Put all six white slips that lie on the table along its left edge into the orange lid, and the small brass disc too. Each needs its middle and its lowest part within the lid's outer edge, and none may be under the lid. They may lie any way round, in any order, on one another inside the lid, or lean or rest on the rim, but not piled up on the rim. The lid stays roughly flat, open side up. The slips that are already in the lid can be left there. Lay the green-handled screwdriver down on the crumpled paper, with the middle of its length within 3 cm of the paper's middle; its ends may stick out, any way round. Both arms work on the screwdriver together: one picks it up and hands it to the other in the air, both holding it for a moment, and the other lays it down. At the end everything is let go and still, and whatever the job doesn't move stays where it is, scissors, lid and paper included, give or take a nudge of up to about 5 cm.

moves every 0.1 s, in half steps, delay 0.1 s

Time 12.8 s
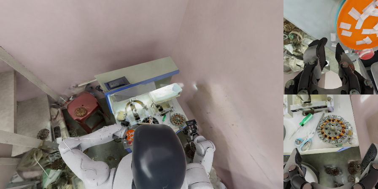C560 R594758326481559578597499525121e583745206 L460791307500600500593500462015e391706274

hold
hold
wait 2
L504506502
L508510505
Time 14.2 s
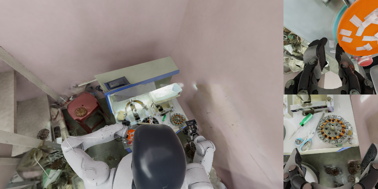C560 R594758326481559578597499525121e583745206 L462794308500600500593501463015e393708276

L500502502500500500485
L500502502500500500485
L502502500500500500495
hold
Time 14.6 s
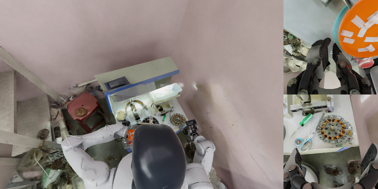C560 R594758326481559578597499525121e583745206 L462795308499600500593501463003e393707277

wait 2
L500474496500504500497
L497448492
L514452501502508498497
L531472508502510498497
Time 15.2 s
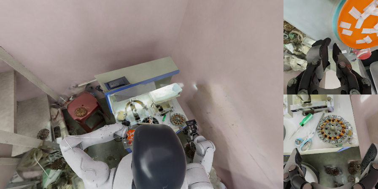C560 R594758326481559578597499525121e583745206 L462789307499600499592501461003e393705278

L551488508500510498497
L563498511500510500497
L555512510502508500497
L541520509502506500497e535506531
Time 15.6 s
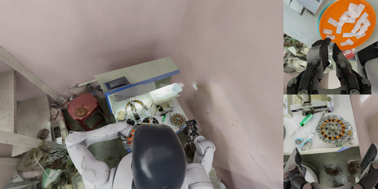C560 R594758326481559578597499525121e583745206 L472787309500600500589500455003e398706283

L518522503e520498521
L504516504
L500508502
hold
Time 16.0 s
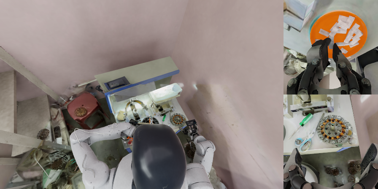C560 R594758326481559578597499525121e583745206 L475791310500600500588501453003e403707287

hold
hold
hold
L500498498500500500514
L500498498500500500507
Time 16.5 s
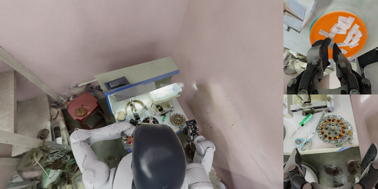C560 R594758326481559578597499525121e583745206 L476791309500600500588500453005e402707287

L494484496502502498500
L488470495502504498500
L469472490506508498515
L455482484510510495515
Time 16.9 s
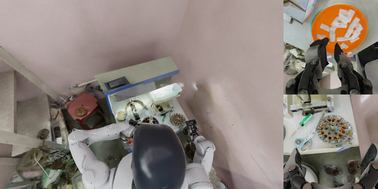C560 R594758326481559578597499525121e583745206 L473788308501600501587500451013e399705285

L444498476508508495509
L444508472508508495500
L460520479506506498500
L477528484502504498500
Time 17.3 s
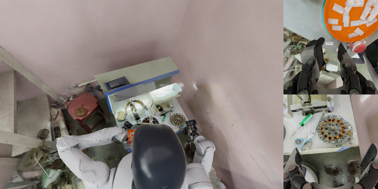C560 R594758326481559578597499525121e583745206 L463789304505600508584500445024e389701275

L491518493
L492506499
hold
hold
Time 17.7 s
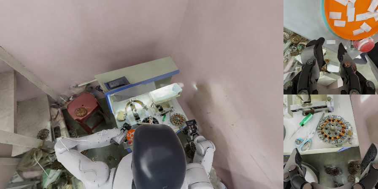C560 R594758326481559578597499525121e583745206 L461791303506600508583500444024e388701273

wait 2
L500506502
L500512502
L502514498
L502512498
L502512498
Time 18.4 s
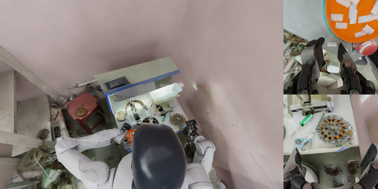C560 R594758326481559578597499525121e583745206 L462793304506599508583500444024e388701273

L500512498
L500508498500502500476
L500506498500502500476
L502504498500500500487
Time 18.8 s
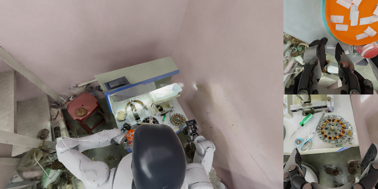C560 R594758326481559578597499525121e583745206 L462794304506599509583500444014e389702273

L502502498500500500487
L500504496500500500487
L500504496
L500502496
L500502496
L500504496
L500504496
L502476498504510496490
L502448498507520491490
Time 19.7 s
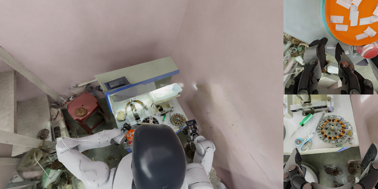C560 R594758326481559578597499525121e583745206 L462794303507599509582500443014e388701273

L519452509513534485490
L538472519519544480490
L558490523518546478490
L574500526518548478490
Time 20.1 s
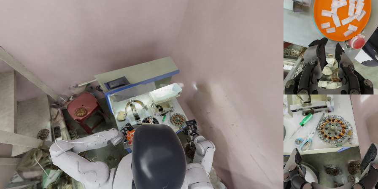C560 R594758326481559578597499525121e583745206 L468786306522596515563498422014e385697270

L564512527515536485490
L548520520509524489490e519532513
L525522510504512494490e512526501
L506520502
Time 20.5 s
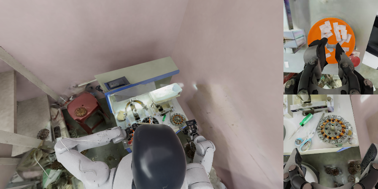C560 R594758326481559578597499525121e583745206 L480789310536592517542500409014e388701273

L500512498
L500504498
hold
hold
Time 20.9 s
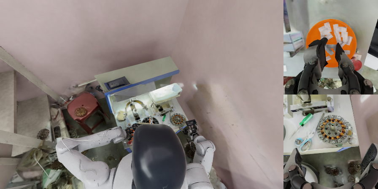C560 R594758326481559578597499525121e583745206 L480791311537591517542500409014e388702273

hold
L502500498500500500514
L502500498500500500507
L495486492500510502500
L489472487500520504500
L466474475501534508494
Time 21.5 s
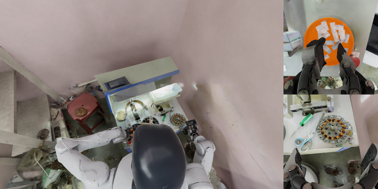C560 R594758326481559578597499525121e583745206 L479789309537592514537499407021e388701272

L449482458501544510494
L440498453499546512500
L442506452499548512500
L459518467499536510500
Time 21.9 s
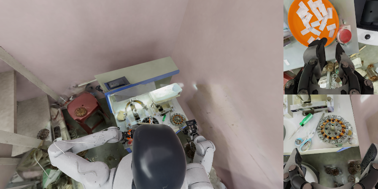C560 R594758326481559578597499525121e583745206 L469787300533594502504500400015e384695268

L478526482500524506500
L492518495500512502500e502512498
L498506498
hold
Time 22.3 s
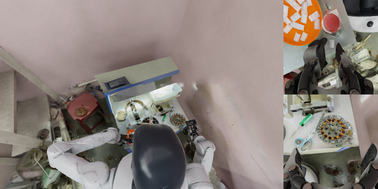C560 R594758326481559578597499525121e583745206 L465791296529596497489500401015e383695267

hold
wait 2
L500506498
L500510496
L500512496
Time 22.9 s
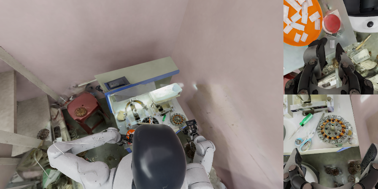C560 R594758326481559578597499525121e583745206 L465791296529596497489500401015e383696267

L502512496
L500512498
L500512498
L500508500
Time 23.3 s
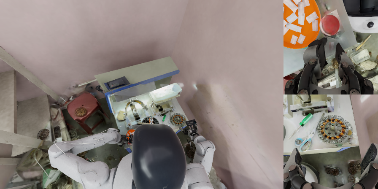C560 R594758326481559578597499525121e583745206 L465793296529596497489500401015e383697267

L500504498500500500485
L500504500500500500485
L500502500500500500495
hold
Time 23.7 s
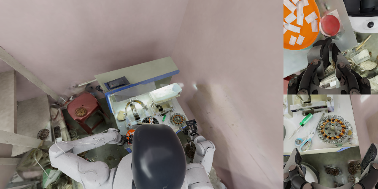C560 R594758326481559578597499525121e583745206 L465794295529596497489500401000e384697267

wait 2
L498494498
L496486498
L494480500501500510515
L494478504504500520515
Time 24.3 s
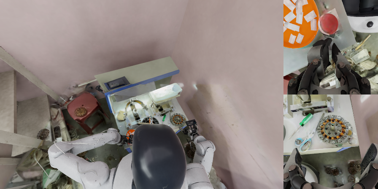C560 R594758326481559578597499525121e583745206 L464793295527596496489499401002e383697267

L504484504503502512511
L508492501
hold
hold
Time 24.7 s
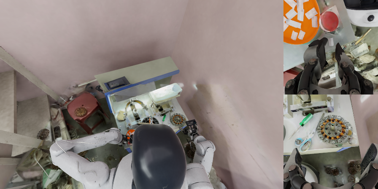C560 R594758326481559578597499525121e583745206 L464791295520598497489499401014e385697269

hold
L502504500502494498500
L502510500502492498500
L498514494498492500500
L498514496498492502500
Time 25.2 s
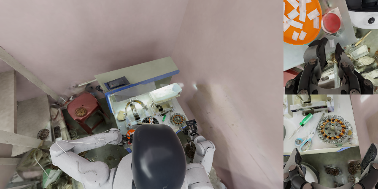C560 R594758326481559578597499525121e583745206 L464792296521598499493501400014e385697269

L498514496500492502500
L498512496500492500500
L498510496498496500486
L498508498498498500486
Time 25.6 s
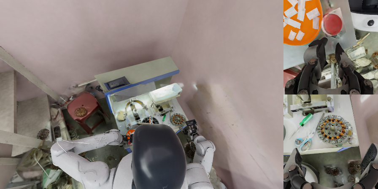C560 R594758326481559578597499525121e583745206 L464794295521598500498500400010e385698269

L498504498500500500495
L498502498
L498502496
L498502496
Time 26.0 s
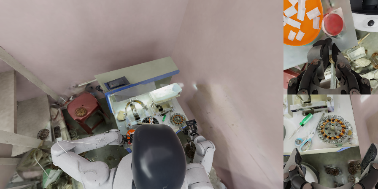C560 R594758326481559578597499525121e583745206 L464794296521598500499500400000e385698269

L498502496
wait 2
L500494498
L500486498
L500480502500500500515
L502478506502500500515
L502484506502500498511
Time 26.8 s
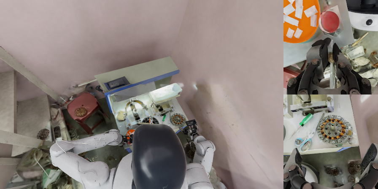C560 R594758326481559578597499525121e583745206 L464792294520598499499499400008e384698268

L502492506
L502496506
L502496506
L502496506
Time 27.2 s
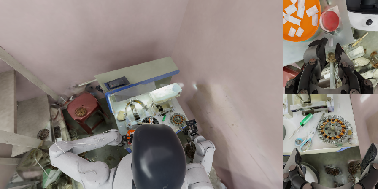C560 R594758326481559578597499525121e583745206 L464791295521598499499500400014e384697268

L502496506
L502498504
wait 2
L502506498
L504510498
L502514496
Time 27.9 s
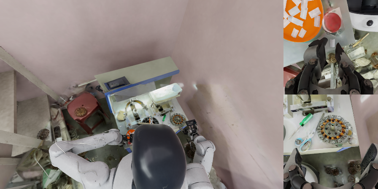C560 R594758326481559578597499525121e583745206 L464791295521598500499500400014e384697268

L500512496
L500514496
L500514496
L498510496
